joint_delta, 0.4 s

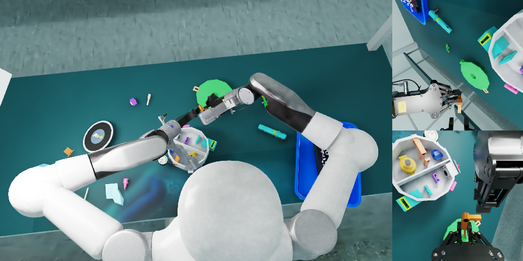R joints 86 39 -88 -87 16 7 55, 498 -26 213, 19 54 -82, 77 43 47, 11. L joints -98 52 111 -120 31 15 -29, 470 29 257, 64 -55 -54, 3 72 -70, 21. Camera 8 51 1260, 36 -2 -93, -9 -100 -1

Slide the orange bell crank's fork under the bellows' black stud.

R500499502502500500499489 L500500500500500500500499
